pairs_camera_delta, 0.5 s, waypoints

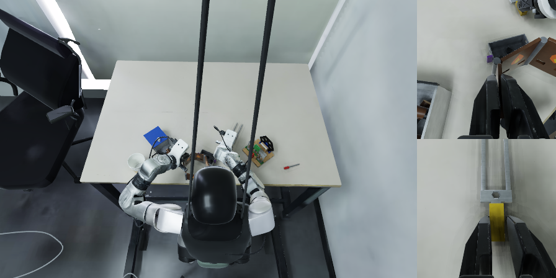R 97 34 1148, 28 -16 94, 91 37 -21, 13. L -84 69 1016, 51 -14 85, 74 58 -34, 4. Camera 1019, 2 -51 -86

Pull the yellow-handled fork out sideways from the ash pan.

R: position x=-1 y=+2 z=+1 rotation rx=-0.3 ry=-0.3 rz=-0.5 grip=+12 | L: position x=+0 y=+0 z=+0 rotation rx=+0.0 ry=-0.1 rz=+0.0 grip=-4
